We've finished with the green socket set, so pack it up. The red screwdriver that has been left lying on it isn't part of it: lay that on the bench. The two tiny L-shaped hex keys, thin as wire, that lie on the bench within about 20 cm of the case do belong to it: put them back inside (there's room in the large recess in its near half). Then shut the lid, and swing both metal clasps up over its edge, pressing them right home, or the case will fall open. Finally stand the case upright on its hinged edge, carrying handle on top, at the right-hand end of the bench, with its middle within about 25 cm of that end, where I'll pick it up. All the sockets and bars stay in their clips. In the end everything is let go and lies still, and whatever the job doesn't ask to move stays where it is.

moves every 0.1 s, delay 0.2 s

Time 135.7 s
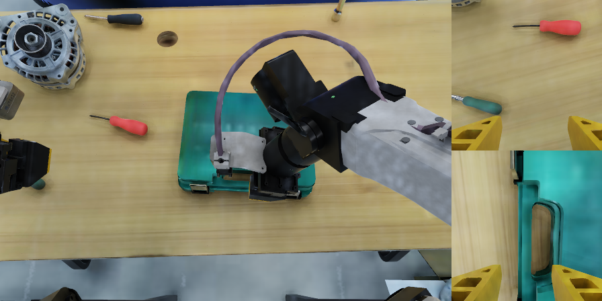C566 R505627293465593503504498600037 L422605296512587548598499478049

R507525487495502497500
R507524487495502497500
R508522485494502497500 L500502499
R507520486494503497500 L500502499
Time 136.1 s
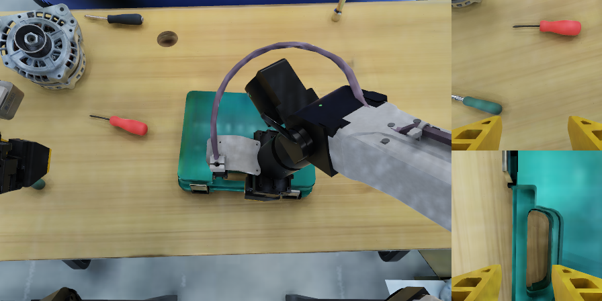C566 R504632292465594504503497600037 L422605296512587548598499478049

R507519487495503498500
R508521487495503498500
R509524486495503497500
R510523486494503497500
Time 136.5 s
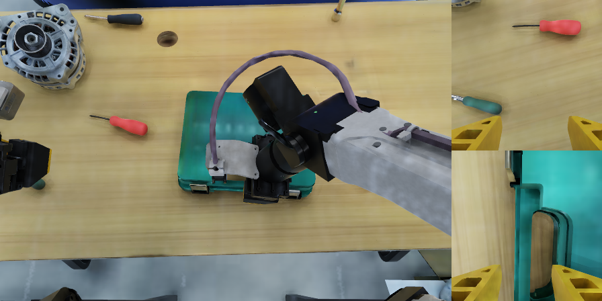C566 R504633292464593504503497600037 L422606296512587548598499478049

R511523487494503496500
R513522488494503495500
R513522488494503495500
R513522488494503495500
